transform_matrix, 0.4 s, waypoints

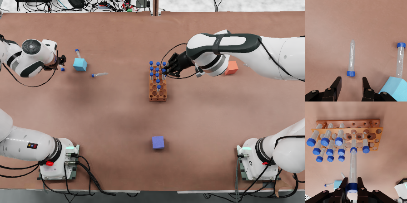R 382 -39 217, 0 67 -75, -100 0 0, 20. L 502 599 77, 32 17 -93, 56 -83 4, 41. Camera -91 18 1045, 35 1 -94, 0 -100 -1
right matrix: 0.001 -1.000 -0.004 0.382 -0.746 -0.003 0.666 -0.039 -0.666 0.003 -0.746 0.217; gripper: 0.020
left matrix: 0.764 0.563 0.316 0.502 0.538 -0.826 0.171 0.599 0.357 0.039 -0.933 0.077; gripper: 0.041

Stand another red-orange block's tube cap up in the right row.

right matrix: -0.016 -1.000 0.004 0.382 -0.734 0.014 0.679 -0.048 -0.679 0.008 -0.734 0.213; gripper: 0.000
left matrix: 0.781 0.542 0.312 0.507 0.502 -0.841 0.203 0.606 0.372 -0.002 -0.928 0.063; gripper: 0.042
